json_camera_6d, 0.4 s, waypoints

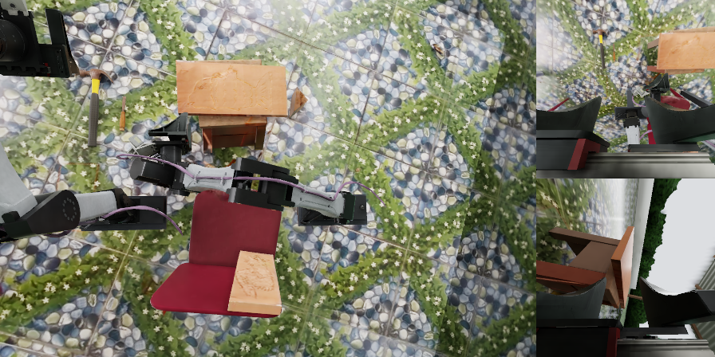R -249 -166 827, -9 -94 33, 14 -34 -93, 66. L -408 -208 513, -14 -38 92, 99 0 15, 87. Camera 865, 14 -11 -98
{"right": {"position": [-0.249, -0.166, 0.827], "rotation": [-0.986, 0.037, -0.163, 0.141, -0.339, -0.930], "gripper": 0.066}, "left": {"position": [-0.408, -0.208, 0.513], "rotation": [0.055, -0.926, -0.375, 0.989, -0.002, 0.149], "gripper": 0.087}}

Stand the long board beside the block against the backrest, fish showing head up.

{"right": {"position": [-0.244, -0.172, 0.843], "rotation": [-0.992, 0.022, -0.122, 0.108, -0.329, -0.938], "gripper": 0.066}, "left": {"position": [-0.408, -0.209, 0.513], "rotation": [0.055, -0.925, -0.376, 0.989, -0.002, 0.149], "gripper": 0.087}}
